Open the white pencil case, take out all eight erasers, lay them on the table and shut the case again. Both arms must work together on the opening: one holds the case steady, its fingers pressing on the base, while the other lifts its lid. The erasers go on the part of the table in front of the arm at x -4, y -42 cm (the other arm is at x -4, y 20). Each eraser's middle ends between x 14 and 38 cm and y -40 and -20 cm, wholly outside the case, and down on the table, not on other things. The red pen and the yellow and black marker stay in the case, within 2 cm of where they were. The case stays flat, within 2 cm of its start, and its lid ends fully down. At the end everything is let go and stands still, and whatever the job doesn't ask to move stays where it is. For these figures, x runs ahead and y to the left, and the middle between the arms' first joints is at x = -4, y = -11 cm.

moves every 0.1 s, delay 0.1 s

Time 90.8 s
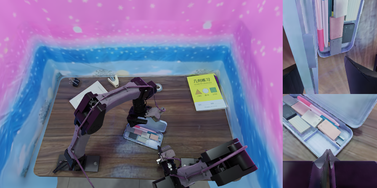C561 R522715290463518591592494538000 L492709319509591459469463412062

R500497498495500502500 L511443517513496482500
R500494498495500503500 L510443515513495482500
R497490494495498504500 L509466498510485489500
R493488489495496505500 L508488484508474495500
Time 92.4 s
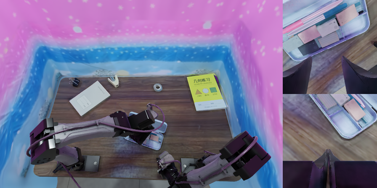C561 R520715275446538575581499559000 L500703299533592523574490433052

R491482501504501507500 L503527506507468505500
R494487503504501506500 L503522507507473504500
R497491503504501504500 L502515508507482503500
R499494503503501502500 L501510508507489503500
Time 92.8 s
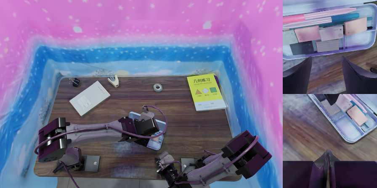C561 R517712274445534576581502558000 L502710298522592532590493457052

R499497501 L500508508506494503500
L500508507506497504500
L500508506506499504500
L500508506506500504500
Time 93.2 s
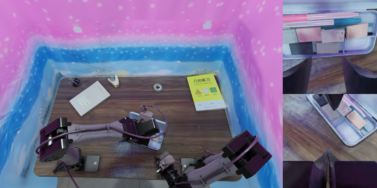C561 R517710275444532577581502558000 L502710299521591535593493463052

L499506505505500504500
L499504504503500503500
L500501503
hold
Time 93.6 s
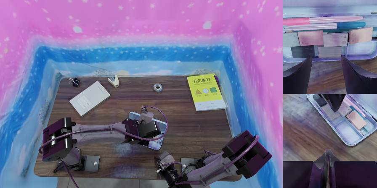C561 R517710275444531577582502558000 L501712300518590539593498464052

L502498500
L502498500
L502498499
L502498500
L502498500
L502498500
L502498500
L502498500
hold
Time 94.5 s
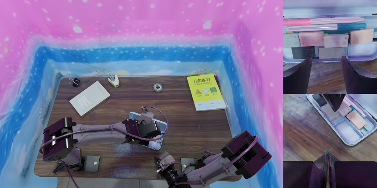C561 R517710275445532577582502558000 L502712300517590540593498464052

hold
hold
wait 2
L503506497499499500500
L506511496
